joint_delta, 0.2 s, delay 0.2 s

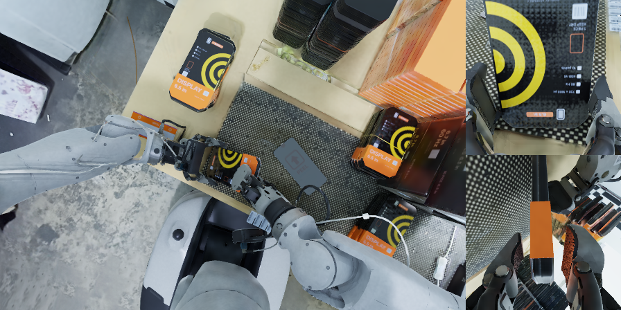R joints -39 -51 -2 -119 -145 -39 14, 288 64 106, 36 65 -67, -3 72 69, 39. L joints 38 -40 13 -74 68 -23 48, 288 124 40, 5 -95 -30, -100 -4 -4, 91. Camera 337 107 708, -2 -1 -100, 30 -95 0

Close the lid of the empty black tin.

R498609552401583481506501 L485516500461497493447483
